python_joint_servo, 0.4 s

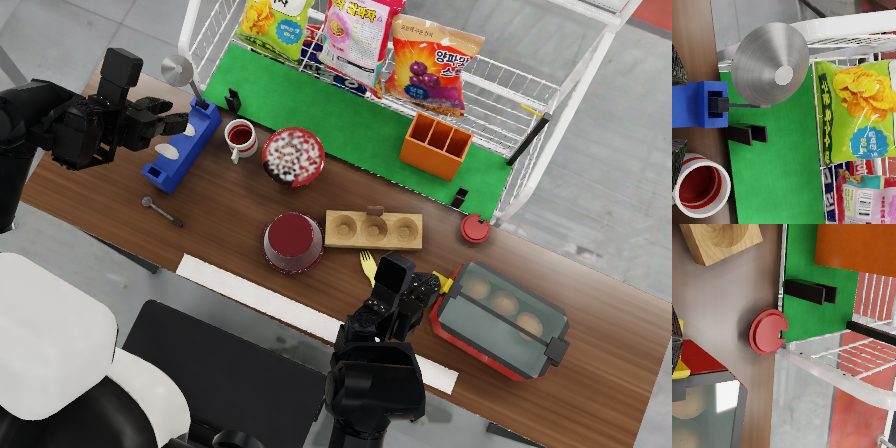R joints 16 -24 -12 -138 -48 74 -45, 402 -375 124, 66 -35 -67, -18 -93 31, 0. L joints -20 18 -4 -113 100 83 78, 497 163 180, 60 -11 -79, -14 -99 4, 34. Camera 175 -279 1249, 22 9 -97, 39 -92 0
right.servo_j([0.281, -0.413, -0.206, -2.415, -0.836, 1.298, -0.790])
right.gripper.move(0.000)
left.servo_j([-0.357, 0.320, -0.067, -1.971, 1.753, 1.453, 1.356])
left.gripper.move(0.034)

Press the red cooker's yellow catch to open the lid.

right.servo_j([0.289, -0.454, -0.198, -2.401, -0.906, 1.262, -0.844])
left.servo_j([-0.442, 0.409, -0.191, -1.895, 1.834, 1.352, 1.404])
